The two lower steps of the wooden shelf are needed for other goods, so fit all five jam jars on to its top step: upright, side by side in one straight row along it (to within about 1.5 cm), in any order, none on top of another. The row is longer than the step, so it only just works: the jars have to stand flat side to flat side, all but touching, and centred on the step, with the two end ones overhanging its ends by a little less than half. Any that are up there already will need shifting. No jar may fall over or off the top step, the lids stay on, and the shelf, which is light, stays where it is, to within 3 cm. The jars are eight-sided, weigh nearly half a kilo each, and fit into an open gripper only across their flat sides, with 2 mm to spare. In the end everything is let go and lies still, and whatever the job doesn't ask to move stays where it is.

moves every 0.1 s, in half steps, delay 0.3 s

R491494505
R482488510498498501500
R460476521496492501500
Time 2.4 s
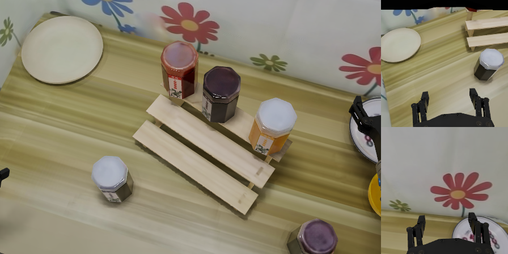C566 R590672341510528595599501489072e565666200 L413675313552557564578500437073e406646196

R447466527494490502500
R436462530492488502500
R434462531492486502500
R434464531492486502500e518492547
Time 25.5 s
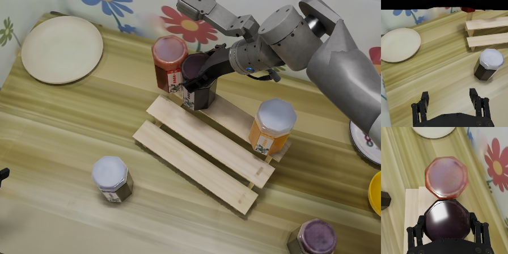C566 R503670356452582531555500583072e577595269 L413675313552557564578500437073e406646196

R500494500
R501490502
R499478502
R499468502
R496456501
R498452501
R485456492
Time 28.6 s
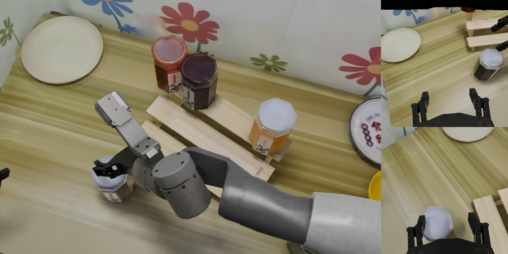C566 R462686319448572546574510567072e573628262 L413675313552557564578500437073e406646196

R493512492e495522489
R493510492
R493508496499502502500
R493508496
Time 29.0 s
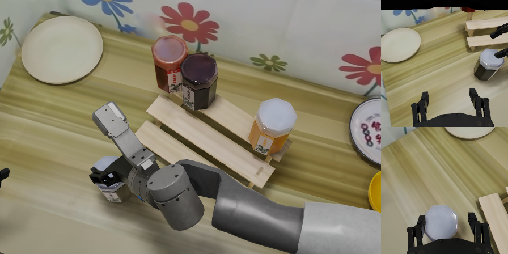C566 R460690317448571547574511566072e571631261 L413675313552557564578500437073e406646196

R494510494
R494506495
hold
hold
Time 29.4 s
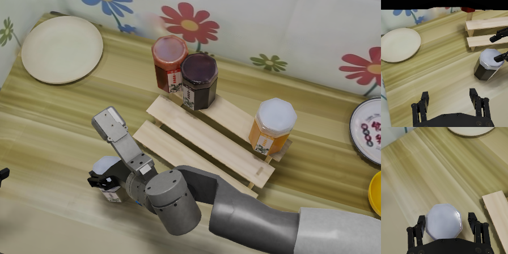C566 R459692316447571547575512565072e570633260 L413675313552557564578500437073e406646196

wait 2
R499506498
R499512496501500502500
R497516497
R499516496
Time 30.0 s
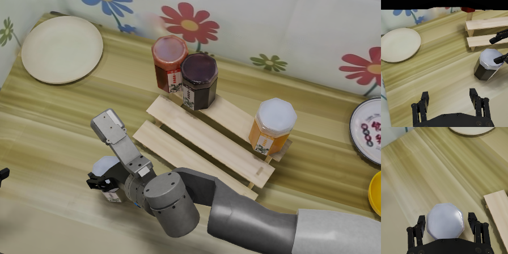C566 R458693315447571547575512565072e570634260 L413675313552557564578500437073e406646196

R494514495
R491512490
R491512492503500497500
R494514495506500492500
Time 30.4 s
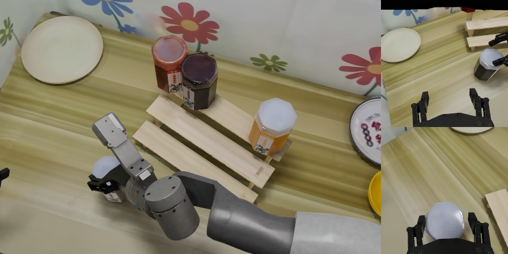C566 R458696315447570548575512565072e569635259 L413675313552557564578500437073e406646196

R496518495507500489500e483516493
R499518496507500489500e484518490
R501518496504500493500
R501516498
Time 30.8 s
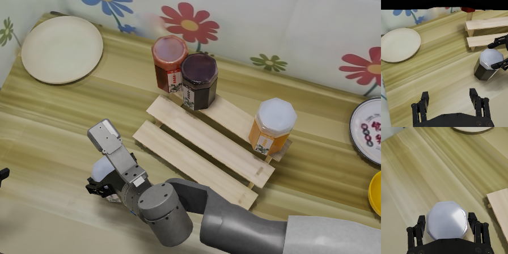C566 R457698314450570550575507565072e567636259 L413675313552557564578500437073e406646196

R502516499501500498500
R500514500
R500510500
R500506500
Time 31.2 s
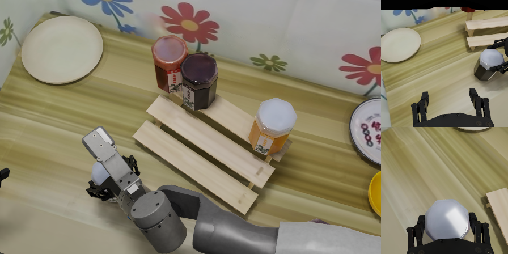C566 R457701314453571553576501566073e565638258 L413675313552557564578500437073e406646196

R500502500502498499485
R502500499502498499485e501512491
R502500499500500500487e501512491
R502502499498502501487
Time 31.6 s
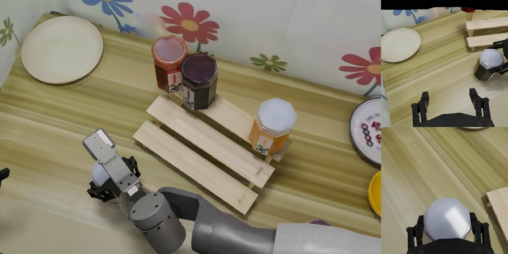C566 R457703314453571553576501566072e564639258 L413675313552557564578500437073e406646196

R500500500500500500487
hold
hold
R500496500
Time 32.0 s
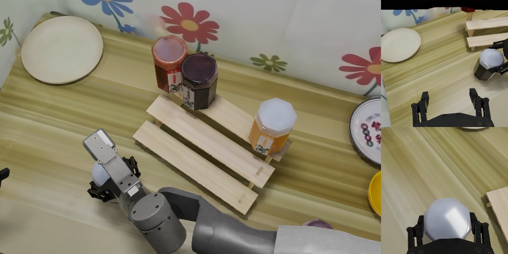C566 R457703314453571553576501565072e564640257 L413675313552557564578500437073e406646196

R500490500
R504478501
R506464505
R512438511
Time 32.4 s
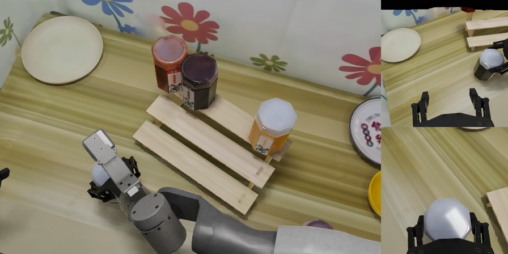C566 R457703314453571553575500566072e565640257 L413675313552557564578500437073e406646196

R517422514
R534404521503498503490e542480502
R547394523503494503490e554474500
R566396530503492503490
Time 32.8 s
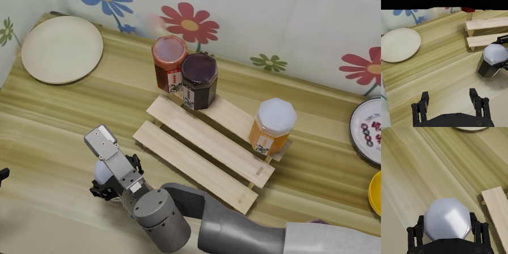C566 R459698314454572552575500566072e567639257 L413675313552557564578500437073e406646196

R575404532503490503490
R575426533504492501490
R566444530504494501490
R562454525504494501490
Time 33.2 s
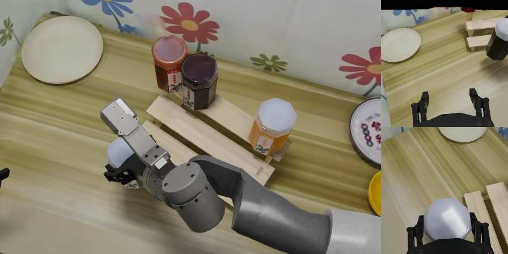C566 R471679317451572549571501570072e579632257 L413675313552557564578500437073e406646196

R539466519
R542472523502496501490
R552474520501492502490
R573474534504494499490
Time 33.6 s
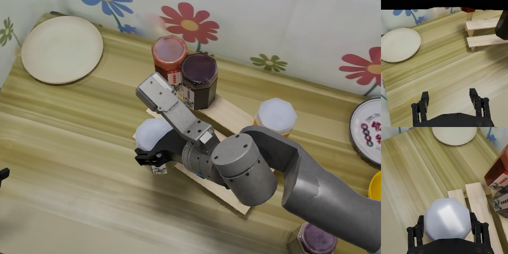C566 R484670322449572547568501573072e591623255 L413675313552557564578500437073e406646196

R547482525
R546486526502498501490
R552488528503494503490
R573488540504496501490
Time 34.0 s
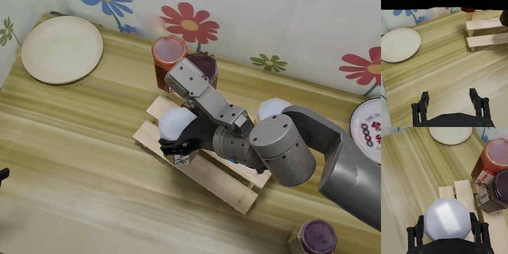C566 R493667324446572544564501577072e597618253 L413675313552557564578500437073e406646196

R548488527
R543492531502498499490
R544496535501494502490
R555498544
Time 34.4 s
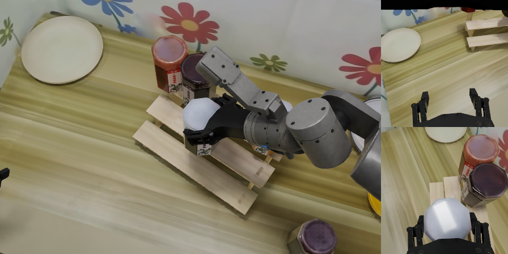C566 R505666329444571543561501579072e603612249 L413675313552557564578500437073e406646196

R543496533502498499490e505496496
R526496530
R516496531
R509496529
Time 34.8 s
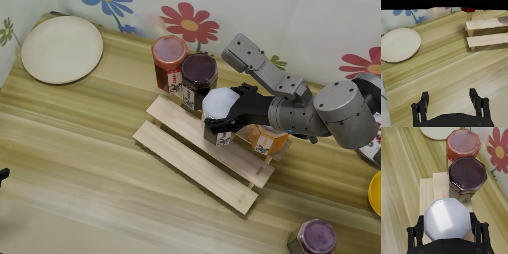C566 R514667335443571541559501581072e605609248 L413675313552557564578500437073e406646196

R507494523502498501490
R506492519
R503492518
R499494517
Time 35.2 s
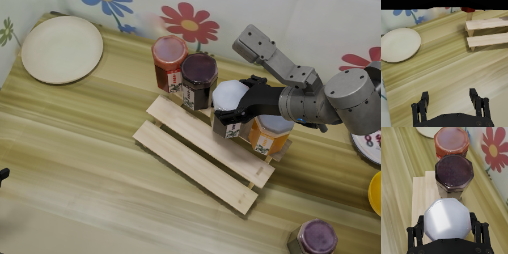C566 R518668340443572540558501581072e604609249 L413675313552557564578500437073e406646196

R495492518
R493492519502498501490
R494490514
R496492507
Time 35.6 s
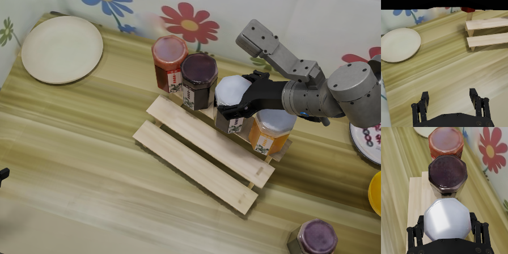C566 R519669342443572540558501581072e603609251 L413675313552557564578500437073e406646196

R497490505
R495490504
R495490504
R497490503
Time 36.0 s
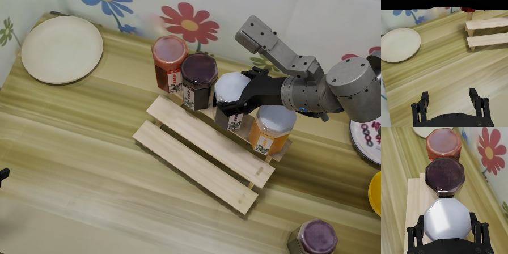C566 R519669344443572540557501582072e602609252 L413675313552557564578500437073e406646196

R497492503
R497494503
hold
hold
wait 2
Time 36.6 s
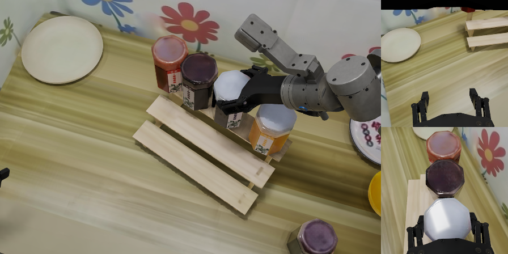C566 R518668344442571540557500582072e602609252 L413675313552557564578500437073e406646196

R497504503
R493508504
R491512505500502500490
R495512504
R498510501
R496508501
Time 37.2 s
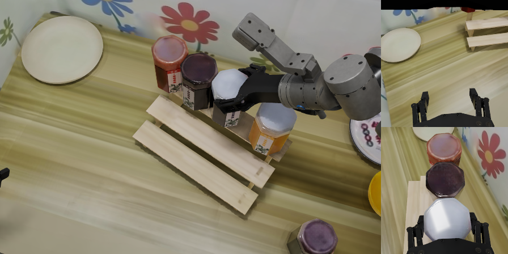C566 R517668345442571541557500582072e601609253 L413675313552557564578500437073e406646196

R496510499
R498510499
R499510498500500500514
R499508496
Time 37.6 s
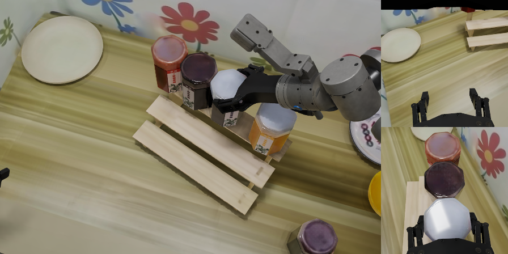C566 R517669346442571541558500582072e600610253 L413675313552557564578500437073e406646196

R499508496
R501508496
R501508496
R501508496
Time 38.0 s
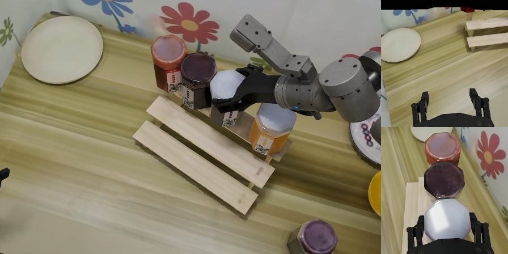C566 R517670346442570542558499581072e600610253 L413675313552557564578500437073e406646196

R501508496
R501506496
R499504498
hold
hold
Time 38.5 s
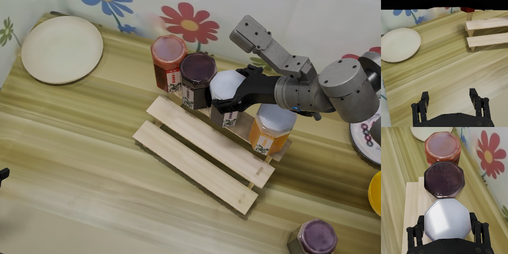C566 R517670346442570542558499581072e600610253 L413675313552557564578500437073e406646196

hold
R500496500
R501490502
R499476502
R499466504
R498452507
R500444508
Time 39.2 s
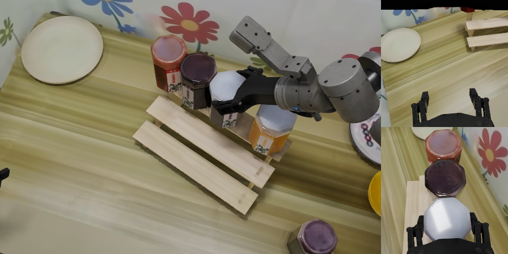C566 R517670345443571541558500581073e600610253 L413675313552557564578500437073e406646196

R518456497502500499500
R534468488500498500500
R552480480491492497500
R561486473485488492500
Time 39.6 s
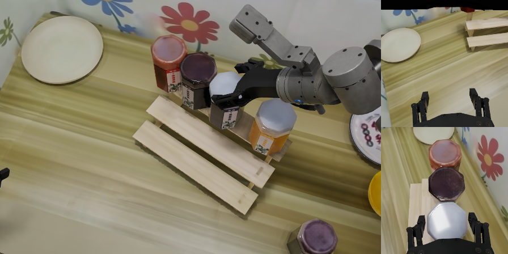C566 R517663345442571540558501582073e601607253 L413675313552557564578500437073e406646196

R565488480484488490500
R557492482486488490500
R545494490491492492500e501482502
R534494494494494495500e503492497
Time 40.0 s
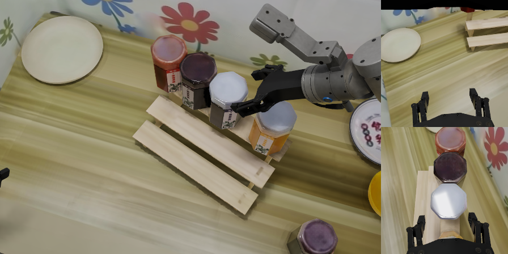C566 R525661338442576528551507586073e604601251 L413675313552557564578500437073e406646196

R527494494
R526494496499500498500
R519496494
R515496495499498498500
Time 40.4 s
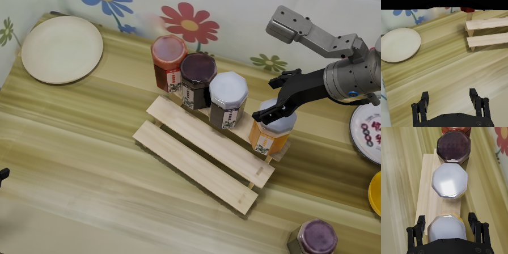C566 R533661334444580518546512588073e605598251 L413675313552557564578500437073e406646196

R514496498
R515496500
R514498498
R511498496
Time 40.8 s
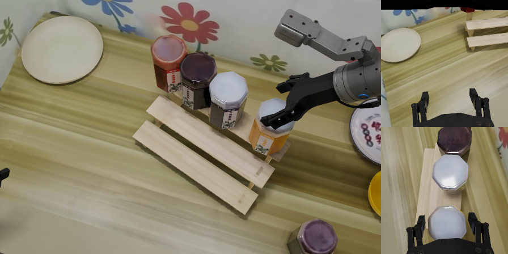C566 R536661332444581516545513588073e606597249 L413675313552557564578500437073e406646196

R508498500
R505498503
R503496503
R503496503
